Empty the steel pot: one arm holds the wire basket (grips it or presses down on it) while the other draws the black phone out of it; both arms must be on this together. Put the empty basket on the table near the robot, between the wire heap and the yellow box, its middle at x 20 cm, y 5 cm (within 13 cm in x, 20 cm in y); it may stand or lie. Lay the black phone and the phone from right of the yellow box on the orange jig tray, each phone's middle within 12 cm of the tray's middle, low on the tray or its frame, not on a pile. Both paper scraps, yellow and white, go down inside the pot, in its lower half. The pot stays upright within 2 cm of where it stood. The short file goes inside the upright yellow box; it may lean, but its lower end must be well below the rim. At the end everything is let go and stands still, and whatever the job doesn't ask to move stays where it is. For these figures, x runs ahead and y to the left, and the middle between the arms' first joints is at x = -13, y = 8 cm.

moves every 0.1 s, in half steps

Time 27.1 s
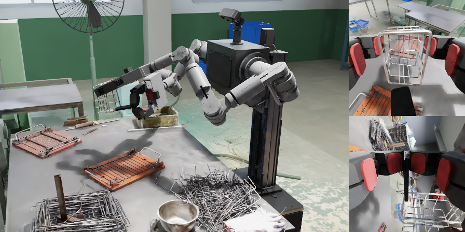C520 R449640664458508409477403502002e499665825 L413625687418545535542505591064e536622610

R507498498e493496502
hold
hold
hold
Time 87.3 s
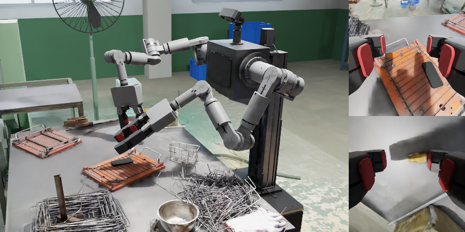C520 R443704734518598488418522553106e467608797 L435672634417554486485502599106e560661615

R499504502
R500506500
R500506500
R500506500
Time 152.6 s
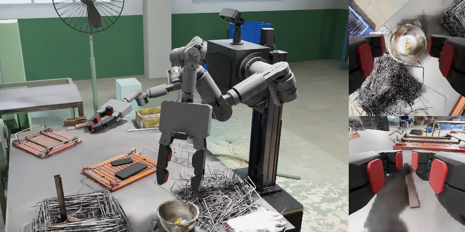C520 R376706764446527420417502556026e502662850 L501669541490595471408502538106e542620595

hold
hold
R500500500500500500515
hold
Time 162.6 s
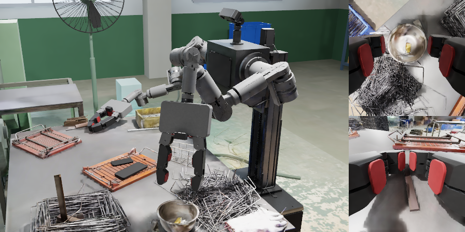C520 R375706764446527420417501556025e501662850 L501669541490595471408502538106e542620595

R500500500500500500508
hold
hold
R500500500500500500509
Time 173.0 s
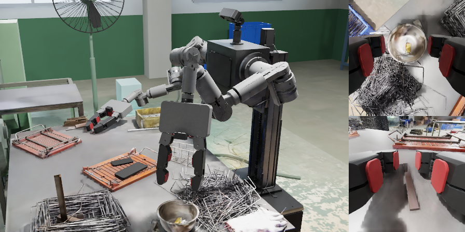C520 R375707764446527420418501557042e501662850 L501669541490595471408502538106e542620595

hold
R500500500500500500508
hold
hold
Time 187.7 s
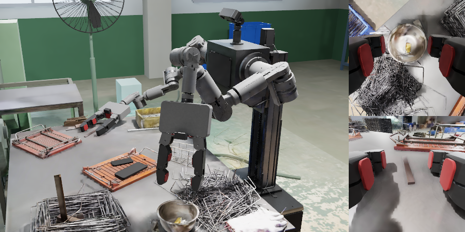C520 R374708760449524417415502553101e494660843 L501669541490595471408502538106e542620595

R503498499499500497495
R501498498501500498493
R499498502500500500493
R499500502500500500493
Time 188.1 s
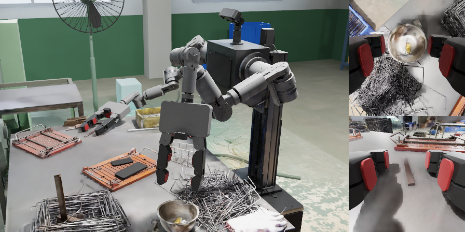C520 R374707760449525418415502553078e494660843 L501669541490595471408502538106e542620595

R500500500500500500493
R500500500500500500493
R500500500500500500493
R500500500500500500508
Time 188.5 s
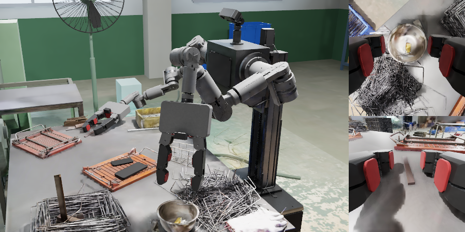C520 R374708760449525418415502553055e494660843 L501669541490595471408502538106e542620595

R500500500500500500493
R500500500500500500513
R500500500500500500493
R500500500500500500511
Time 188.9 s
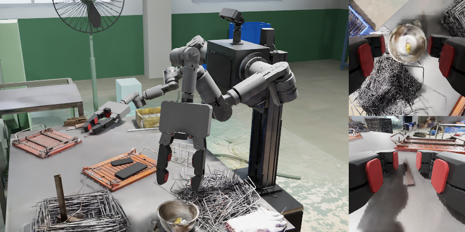C520 R374707760449524417415502553048e494660843 L501669541490595471408502538106e542620595

R500500500500500500494
R500500500500500500507
hold
R500500500500500500506
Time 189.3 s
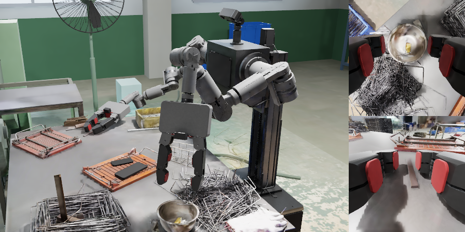C520 R374707760449524417415502553045e494660843 L501669541490595471408502538106e542620595

hold
R500500500500500500505
hold
R498502499
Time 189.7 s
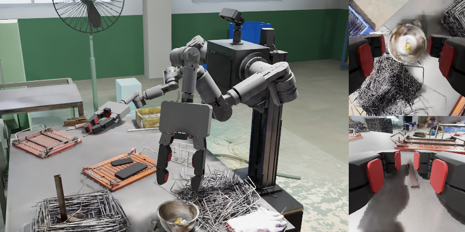C520 R374707760449524418415502553042e494660843 L501669541490595471408502538106e542620595

R497504501
R500504500500500500506
hold
R499504502
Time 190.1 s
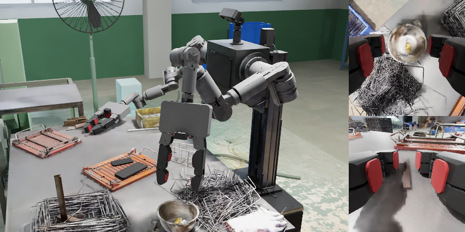C520 R374708761449524418415502553046e494660843 L501669541490595471408502538106e542620595

R500504500
R500504500
R500504500
R498504499
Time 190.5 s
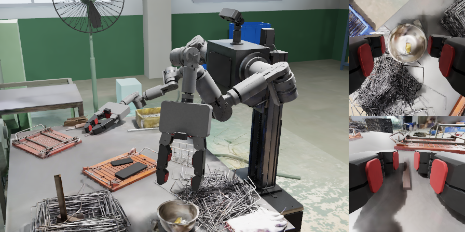C520 R374708760449524417415502553046e493659842 L501669541490595471408502538106e542620595

R500504500
R500504500
R500506500
R500504500
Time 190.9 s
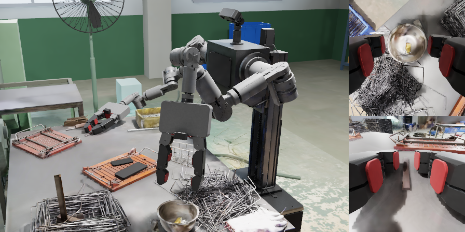C520 R373708760449524417415502553046e493659842 L501669541490595471408502538106e542620595

R500504500
R500504500
R500500500
hold
hold
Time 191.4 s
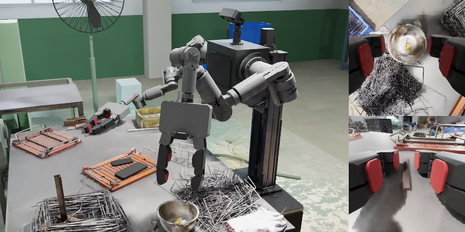C520 R373708760449524417415502553046e493659842 L501669541490595471408502538106e542620595

hold
hold
R500502500500500500495
R502502501500500500495
R502502501500500500493
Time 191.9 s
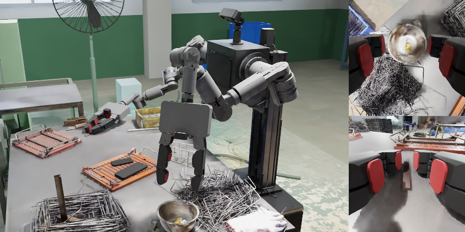C520 R374708760449524417415502553030e493659842 L501669541490595471408502538106e542620595

R499502502500500500493
R500502500500500500495
R500502500500500500493
R500502500500500500495
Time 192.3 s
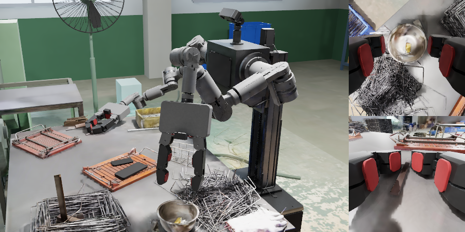C520 R374708760449524417415502553008e493659841 L501669541490595471408502538106e542620595

R500502500500500500495
R501506503
hold
hold
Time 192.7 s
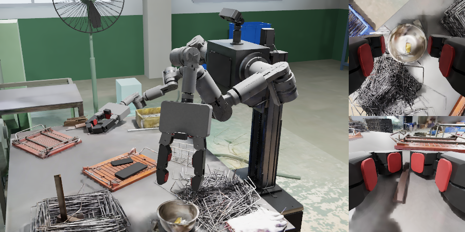C520 R374709760449524417415502553002e493659841 L501669541490595471408502538106e542620595

hold
hold
R500502500
hold
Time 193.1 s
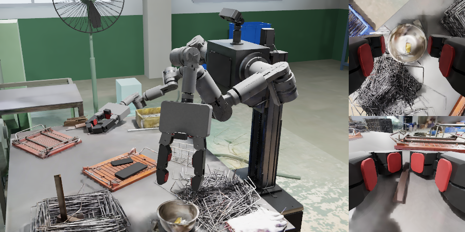C520 R374709760449524417415502553002e493659841 L501669541490595471408502538106e542620595

hold
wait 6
R500496500
R500494500
R500490500
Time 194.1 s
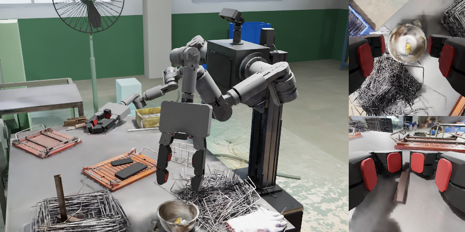C520 R374709760449524417415502553002e494660842 L501669541490595471408502538106e542620595

R499486502
R499480502
R500474500
R500466500
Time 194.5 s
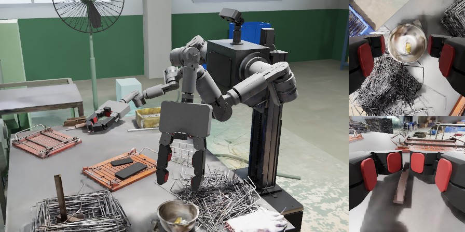C520 R374705760449525417415502553002e495660845 L501669541490595471408502538106e542620595

R499464502
R499466502
R499470502
R499482502
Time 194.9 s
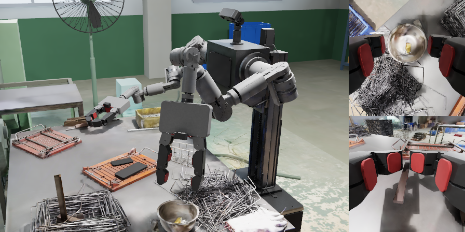C520 R374698760449525417415502553002e497659849 L501669541490595471408502538106e542620595

R499494502
hold
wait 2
R504494501
R509490505500498500500
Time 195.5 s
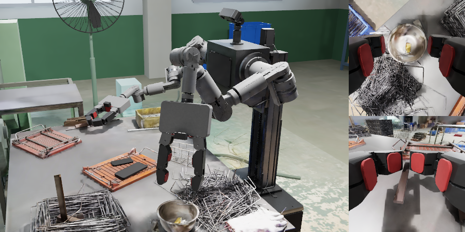C520 R375697760449525417415502553002e497659849 L501669541490595471408502538106e542620595

R519480513503494499500
R525468518504490500500
R542460524506488500500
R551454529507486498500
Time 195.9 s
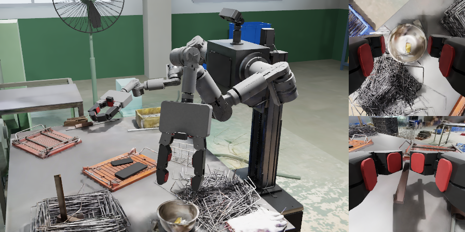C520 R382690764456528415411501546002e498655857 L501669541490595471408502538106e542620595

R567458537507484498500
R578460542507482498500
R589464541507480498500e518478543
R595472543507482498500
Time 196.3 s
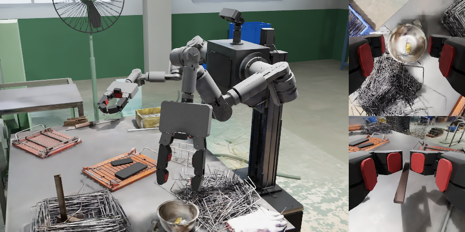C520 R396682772466532411407500535002e501650866 L501669541490595471408502538106e542620595

R603480544507482498500
R608486544507482498500
R608484544507482498500
R607484546507482498500e534478536
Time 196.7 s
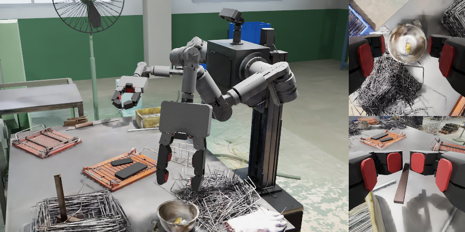C520 R418679781479537410403500523002e509645876 L501669541490595471408502538106e542620595

R607484546507480498500e533478531
R609486544507480498500
R608486544507482498500
R604488540507482498500
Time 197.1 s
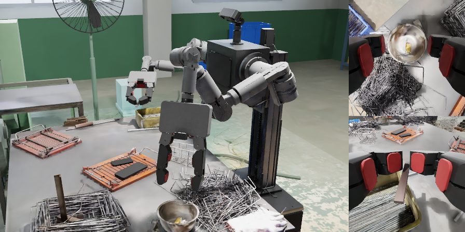C520 R443675791493542410400501508002e517638884 L501669541490595471408502538106e542620595

R598500536509482499500
R594508534511482500500e534468523
R581518528513486500500e529474519
R571526522513486499500
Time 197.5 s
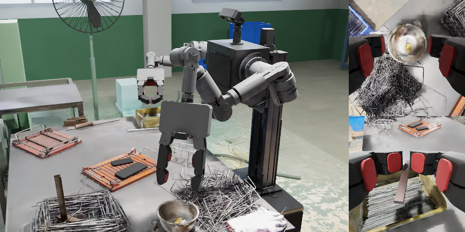C520 R462677797504549413400501496002e524631890 L501669541490595471408502538106e542620595

R555530514513490499500
R538526507510492502500e518472515
R524520505506494500500
R514512503504496500500
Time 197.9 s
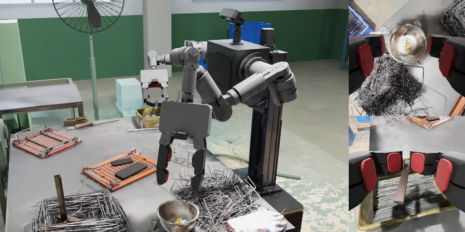C520 R469682799509555417400501490002e526627892 L501669541490595471408502538106e542620595

R508506503
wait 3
R500506500
R500512500502500501500
R503528499508500503500e509494503
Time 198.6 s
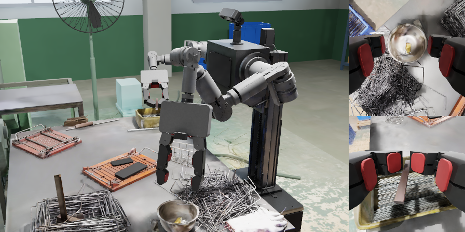C520 R470684799509557418401501490002e527627892 L501669541490595471408502538106e542620595

R503544499510502502500
R502554501510502502500
R502558501510500502500
R503550499508500501500
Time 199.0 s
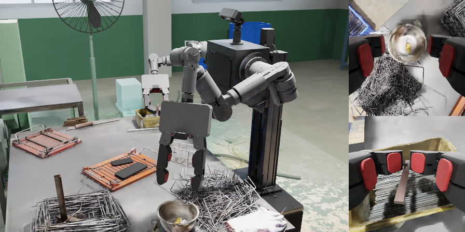C520 R471696799508563423400501491002e529627892 L501669541490595471408502538106e542620595

R503544499
R500530500502500501540
R500520500502500501540
R500508500500500500540
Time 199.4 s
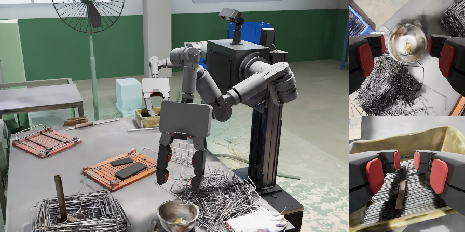C520 R471701799508564424400501491054e529629891 L501669541490595471408502538106e542620595

R500500500500500500540e500508496
R500496500500500500540
R500496500500500500525
R500488500500500500509
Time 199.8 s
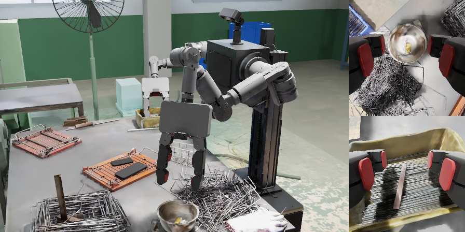C520 R470700799507564423400500490106e529630891 L501669541490595471408502538106e542620595

R500480500
R500458500
R500440500
R498422499
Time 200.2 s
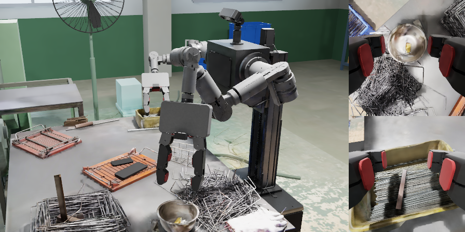C520 R470690798507564423400500491106e528624893 L501669541490595471408502538106e542620595

R502412501
R502418501
R502430501e489480502
R500452500e489492500
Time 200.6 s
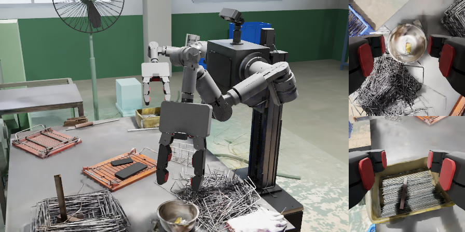C520 R471674798508564423400500490106e527617894 L501669541490595471408502538106e542620595

R500472500
R499486502
R500496500
hold
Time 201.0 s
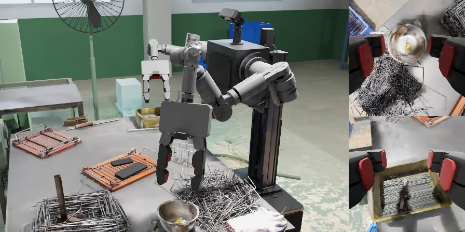C520 R471672799507564423400500490106e527616895 L501669541490595471408502538106e542620595

hold
hold
hold
hold
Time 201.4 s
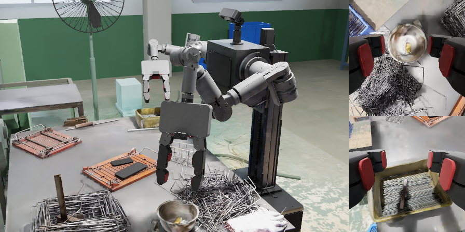C520 R471672799507564423400500490106e527616895 L501669541490595471408502538106e542620595

hold
hold
hold
hold
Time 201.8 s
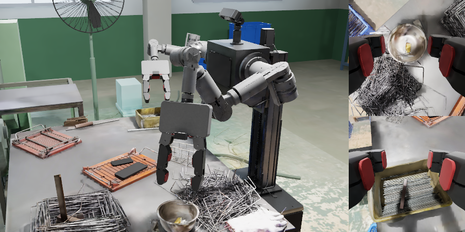C520 R471672799507564423400500490106e527616895 L501669541490595471408502538106e542620595

hold
hold
hold
hold
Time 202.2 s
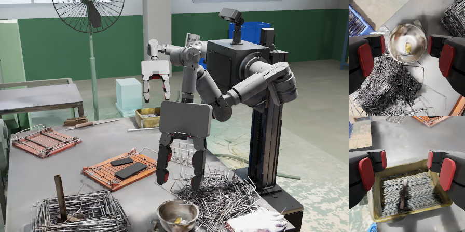C520 R471672799507564423400500490106e527616895 L501669541490595471408502538106e542620595

done
